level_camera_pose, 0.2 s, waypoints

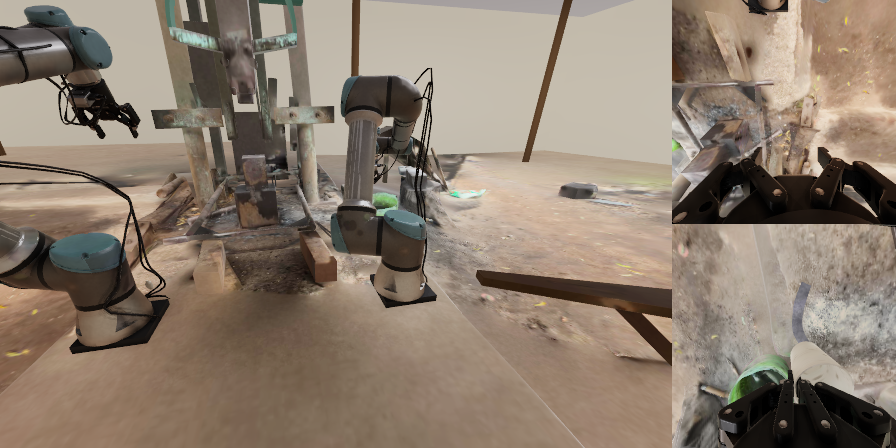R 174 364 1394, 0 98 22, -100 0 -2, 6. L -686 58 877, -10 88 46, -98 0 -20, 88. Camera 501, 0 38 92, 100 1 0
R543591599500598522400500498006 L329515469490588546402500480088

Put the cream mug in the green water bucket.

R556588620499597522400499497000
